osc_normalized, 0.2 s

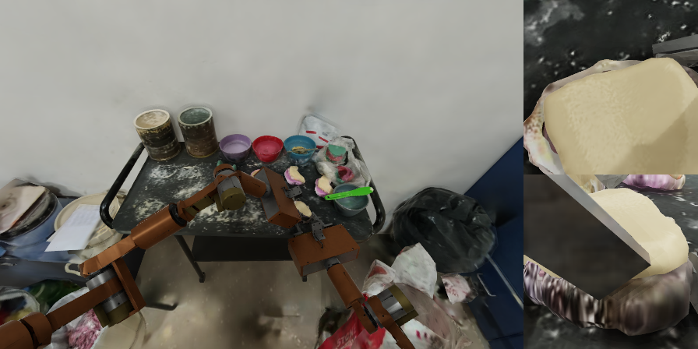R 658 -114 15, 93 29 -21, 30 -96 0, 55. L 689 -102 36, 19 -68 -71, -96 -27 -1, 71. Base. Camera 294 -2 593, 69 2 -73, 1 -100 -2

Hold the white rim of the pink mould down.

[0.000, 0.000, 0.000, 0.000, 0.000, 0.000, -0.19, -0.040, -0.052, -0.012, -0.006, -0.001, -0.017, -0.66, 0.000, 0.000, 0.000]
